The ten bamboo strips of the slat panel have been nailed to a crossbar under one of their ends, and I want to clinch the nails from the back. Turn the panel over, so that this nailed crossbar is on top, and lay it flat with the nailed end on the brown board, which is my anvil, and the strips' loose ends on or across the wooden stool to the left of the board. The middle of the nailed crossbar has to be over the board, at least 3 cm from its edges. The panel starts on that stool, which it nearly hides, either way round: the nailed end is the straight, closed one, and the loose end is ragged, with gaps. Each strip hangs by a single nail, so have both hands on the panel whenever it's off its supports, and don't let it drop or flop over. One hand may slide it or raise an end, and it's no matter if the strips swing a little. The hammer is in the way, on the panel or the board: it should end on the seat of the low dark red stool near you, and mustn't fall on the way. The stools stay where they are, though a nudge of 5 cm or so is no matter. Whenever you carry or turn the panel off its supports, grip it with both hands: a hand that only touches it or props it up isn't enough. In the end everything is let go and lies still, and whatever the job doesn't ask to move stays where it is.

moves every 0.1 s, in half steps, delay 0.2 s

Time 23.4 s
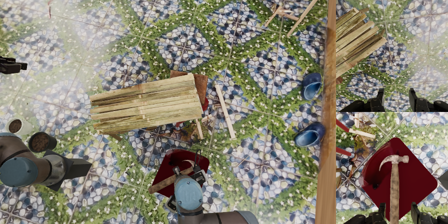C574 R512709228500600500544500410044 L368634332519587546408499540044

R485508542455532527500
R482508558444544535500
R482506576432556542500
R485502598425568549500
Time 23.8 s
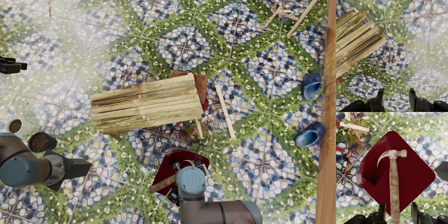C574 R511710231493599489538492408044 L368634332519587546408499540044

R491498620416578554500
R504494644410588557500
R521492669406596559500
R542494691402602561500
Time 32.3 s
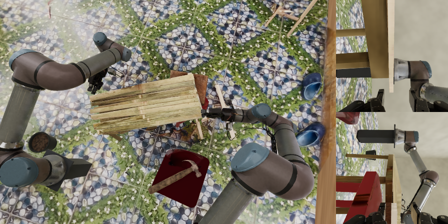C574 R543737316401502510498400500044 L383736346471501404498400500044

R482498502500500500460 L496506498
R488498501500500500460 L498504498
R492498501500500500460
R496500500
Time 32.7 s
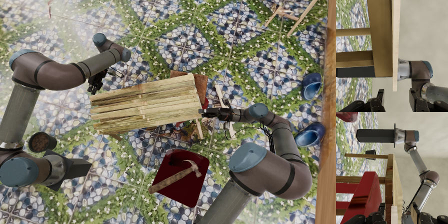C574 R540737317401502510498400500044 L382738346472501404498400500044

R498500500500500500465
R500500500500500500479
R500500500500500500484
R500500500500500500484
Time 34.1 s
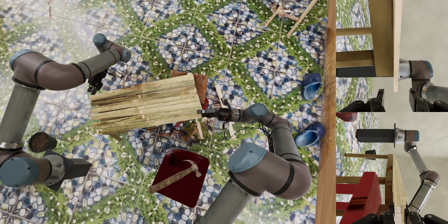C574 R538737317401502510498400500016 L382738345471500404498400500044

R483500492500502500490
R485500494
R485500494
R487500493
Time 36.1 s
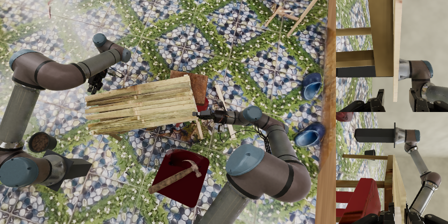C574 R532736314401502511498400500016 L382738345471500404498400500044

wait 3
L495500489
L492500479
L488500467
L488496467
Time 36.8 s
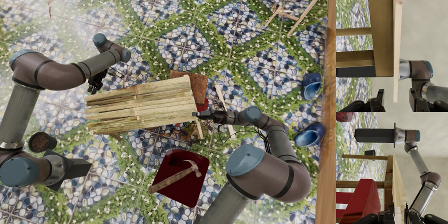C574 R532736313401502511498400500016 L382738345471500404498400500044

L488496463
L488496461
L487496457
L488498461
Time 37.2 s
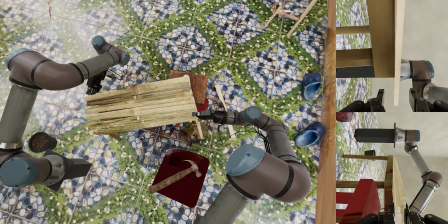C574 R532736313401502511498400500016 L381738341471500404498400500044

L490498469
L493498475
L496498482500502500460
L499498490500502500460
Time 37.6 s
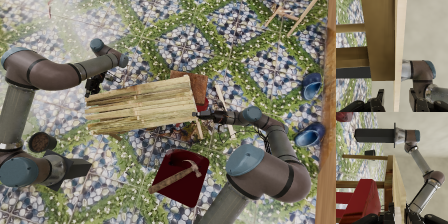C574 R532736313401502511498400500016 L379738337471500404498400500044

L499498494500502500460
hold
L500498498502500500468
L500498500502500500483
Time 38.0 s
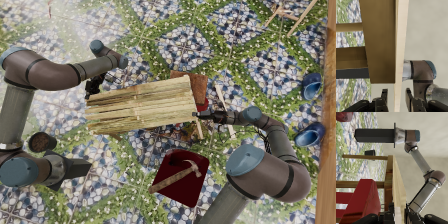C574 R532736313401502511498400500016 L379738335471500404498400500024

L500496500502500500493
L500496500500500500493
L500498500500500500493
hold
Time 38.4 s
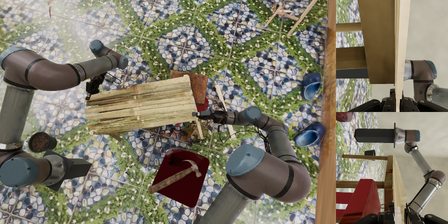C574 R532736313401502511498400500016 L379738335471501404498400500007

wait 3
R500458500502502502490 L500454502502500502493
R500418500504502502490 L500410502504502502493
R502386498512504503490 L503368506512502503493
R504368496519504504490 L505340509519504504493
R505370491529506505490 L507326511529504505493
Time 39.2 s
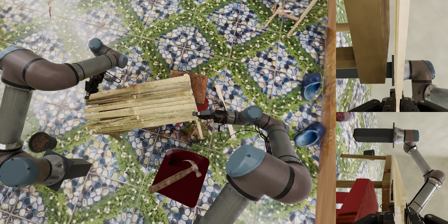C574 R531733313401501511499400499016 L379734335471501404499400499007

R507376489537506506490 L510320515537506506493
R505408491531506505490 L509362511531504505493
R505434493527504503490 L507396507527504503493
R504458496520504502490 L507430505520502502493
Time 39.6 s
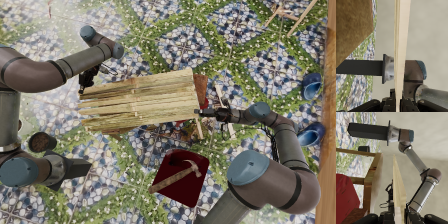C574 R532718313401498513500401489016 L380714337469510406500401489007

R504472498516502500490 L504452504516502500493
R504480500514502500490 L504464502512502501493
R504484500512502501490 L504470502512502501493
R504486500510502501490 L504474502510500501493
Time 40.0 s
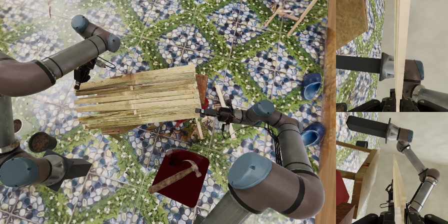C574 R532711312401496514501402480016 L380703337468519407501402480007

R504488500508502501490 L504478502510500501493
R502490500508502501490 L502480502508500501493
R502490500506502501490 L502484502508500501493
R502492500506502501490 L502486502506500501493
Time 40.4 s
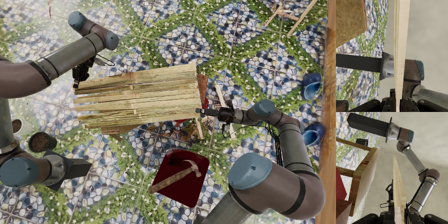C574 R532710312401495515501403475016 L381700337467523408501403475007

R502492500 L502486502506502501493
R502492500506500499490 L502488502
R502494500 L502488502
R502494500 L502490502504500500493
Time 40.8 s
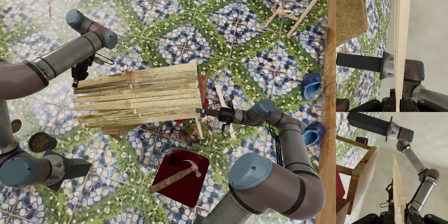C574 R532709312401494515502404473016 L381698338467525409502404473007

R502494500504500500490 L502490502
R502494500 L502492502504500500493
R502494500504500500490 L502492502
R502494500504502502490 L502492502506500499493
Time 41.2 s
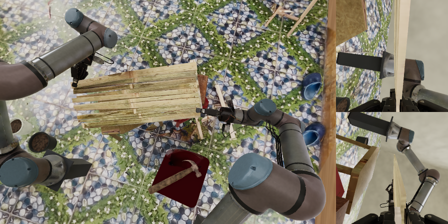C574 R533708312401494515502404471016 L381697338466526410502404472007

R502496500 L502492502
L502492502
R502498500502500500490 L502492502
L502494502504500502493
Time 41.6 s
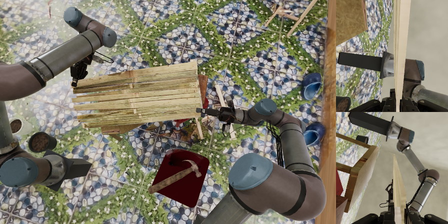C574 R533707312401493515502405469016 L381696338466528410502405470007

R500500500502500500490 L502494502
R500498500 L502492502
L502494502
L502496502
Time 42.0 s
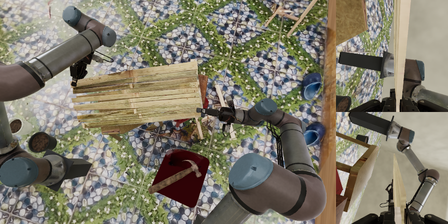C574 R533707312401493515502405469016 L381695338466529410502405469007

hold
hold
hold
hold
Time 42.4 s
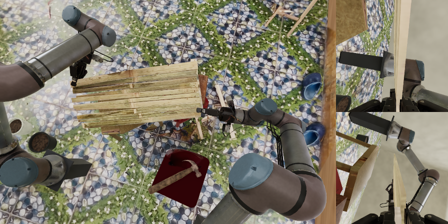C574 R533707312401493515502405468016 L382694338466529411502405468007

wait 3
R502496498506500501490 L502490500506502499493
R502492498512502501490 L504478500512502501493
R502490498516502502490 L504466500516502500493
R504488498520502502490 L504460500518502502493
R504486498520502502490 L504456500520502502493
R504488498520502502490 L506454499520504502493
R504492498516502502490 L504464500516502502493
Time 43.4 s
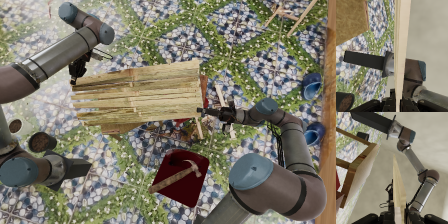C574 R533705311402492516502407462016 L382691338465535413502407462007

R504492498516502502490 L504464498516502502493
R504492498518502502490 L504464496518502502493
R506490497520502502490 L506460495520502502493
R506490497522502501490 L505458493522504501493
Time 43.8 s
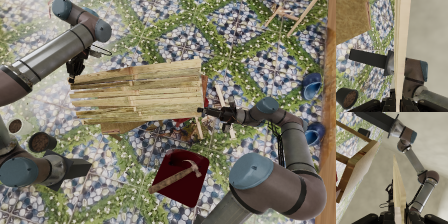C574 R533703311402490516502411455016 L383686338464541416502411455007

R506488499522504501490 L505456493522504501493
R506490499520502502490 L505460493520504502493
R506490499520502502490 L505460493520502502493
R506490499522502501490 L505460491520502502493
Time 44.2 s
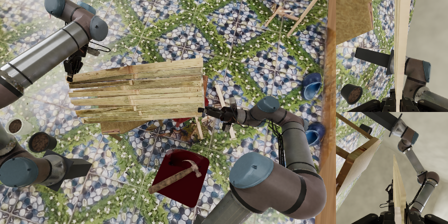C574 R534702311402488516502414448016 L384681338463548420502415448007

R506490499522502501490 L507458489523502503493
R506488499524502501490 L507458489525502503493
R506488497525504503490 L507456489525502503493
R504490500520502502490 L505464489520502502493
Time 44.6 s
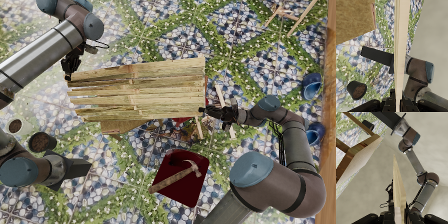C574 R534700311402486515502419441016 L385676337462554425502420441007

R506490497520502502490 L505464489520502502493
R506490499522502501490 L505464487520502502493
R506488499522502501490 L506462485522502501493
R506488499524502501490 L506460483524504501493
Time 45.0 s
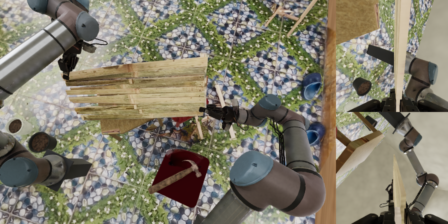C574 R535698311402484515502426433016 L386671336461562432502426432007

R508486499526502501490 L508458483524504501493
R506490499520502502490 L506468485520502502493
R506490499520502502490 L506468483520502502493
R506490499522502501490 L506468483522502501493
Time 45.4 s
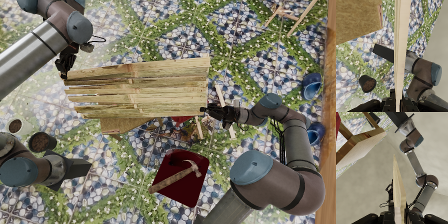C574 R536696311403482514501433425016 L387666334460568438502433425007

R506488499524502501490 L506466481524502501493
R508488499526502501490 L506464479524502501493
R508488499524502501490 L508464479524502501493
R508488499526502501490 L507464477526502501493
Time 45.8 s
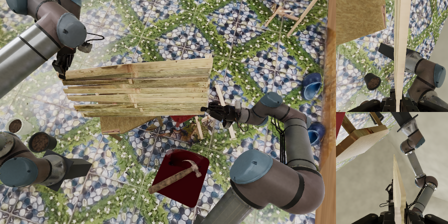C574 R536695311403481513501441420016 L388662332460573445501441419007

R508488499526502501490 L507466475526502501493
R510486499528502501490 L507466473528502501493
R510486499530502501490 L509466473530502501493
R508488499526502501490 L507470477526502501493
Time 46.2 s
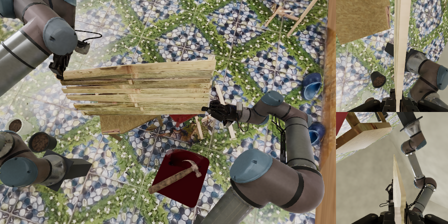C574 R537693311403479512500450414016 L389657329459579454501450413007

R510488499526502501490 L507472475526502501493
R510488499528502501490 L507472475528504501493
R510488501530502501490 L509472471530504501493
R510488501530502501490 L509472473530504501493
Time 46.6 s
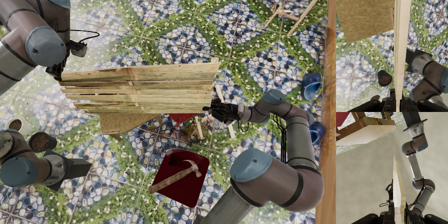C574 R538691311403478510500460408016 L390653326459584464500460408007

R510488501534504500490 L511474469534504500493
R512490501538504500490 L511476469538504500493
R512490501540504499490 L512478466540504499493
R514492502546506499490 L512482464546504499493
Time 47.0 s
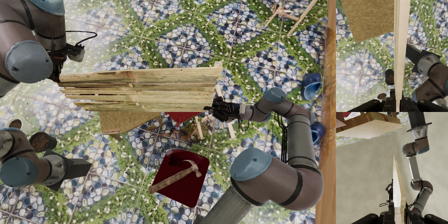C574 R539689311403476508499473404016 L391649323458588476499473404007

R516494502550506498490 L514486462550506498493
R514496502544506499490 L512492466544504499493
R517500504546506499490 L512500466546506499493
R519504504548506499490 L512508466550506498493
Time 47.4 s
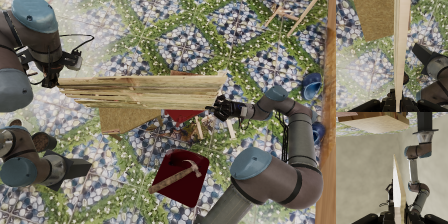C574 R541688311403476506497488401016 L392647319458590491497488401007

R515506504540504497490 L511510473542506497493
R517510504542506497490 L511518475544506497493
R517512504544506497490 L511524477544506497493
R515514504542506497490 L512526479540506497493
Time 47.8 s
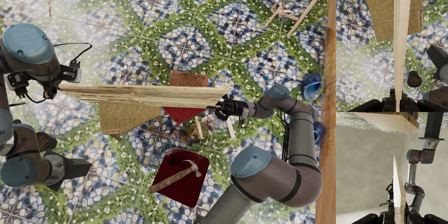C574 R543687311403476503494510401016 L394647314459590512494510401007

R515518504542506497490 L510532479540506497493
R515520506540504497490 L510536481540506497493
R517522506540504497490 L510538481540506495493
R515518504532504498490 L508534485534504496493
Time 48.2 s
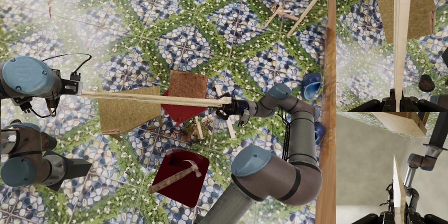C574 R544688312403477502492527404016 L395649312461588528492527404007

R515520504532504496490 L509536487532504496493
R512522503530504497490 L509538487530504497493
R513524505530504497490 L509542487532504496493
R513524505532504496490 L509544487532504498493
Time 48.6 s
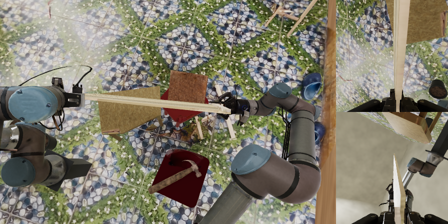C574 R546690313403478500491541409016 L397653309463583541491541409007

R510520503526502497490 L507536491526504499493
R510522503524502497490 L505538491524504499493
R510522503522502498490 L505538491524504497493
R510524503524502497490 L505542491524502497493
